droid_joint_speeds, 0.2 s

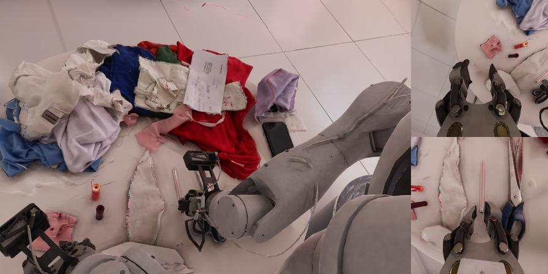R joints -38 -108 -32 -59 87 43 -58, 263 154 34, 51 6 -86, -23 -95 -20, 17. L joints 149 -38 -108 -124 19 35 -14, 222 463 168, 52 24 -82, 42 -91 0, 40. Camera 62 462 822, 36 -46 -81, -44 -85 28

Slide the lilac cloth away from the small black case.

[0.39, 0.63, 0.21, -1.27, 0.27, 0.23, -0.61, 0.86, 0.00, 0.00, 0.00, 0.00, 0.00, 0.00, 0.00, 0.65]
